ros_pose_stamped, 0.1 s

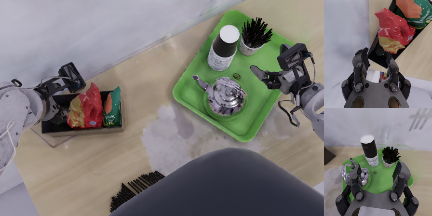R 363 -428 184, 94 9 -32, 8 -100 -4, 94. L 541 104 146, 20 -30 -93, -98 -6 -19, 48. Camera 183 -3 1096, 21 -12 -97, -50 -86 0
right_pose: {position: {x: 0.3626, y: -0.4276, z: 0.1842}, orientation: {x: -0.813, y: -0.021, z: -0.581, w: 0.040}}
right_gripper: {position: 0.0935}
left_pose: {position: {x: 0.5413, y: 0.1041, z: 0.1460}, orientation: {x: 0.705, y: -0.686, z: 0.179, w: 0.037}}
left_gripper: {position: 0.0483}

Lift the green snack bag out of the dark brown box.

right_pose: {position: {x: 0.3531, y: -0.4017, z: 0.2055}, orientation: {x: -0.806, y: -0.056, z: -0.586, w: 0.068}}
right_gripper: {position: 0.0944}
left_pose: {position: {x: 0.5374, y: 0.0972, z: 0.1457}, orientation: {x: 0.738, y: -0.646, z: 0.189, w: 0.049}}
left_gripper: {position: 0.0476}
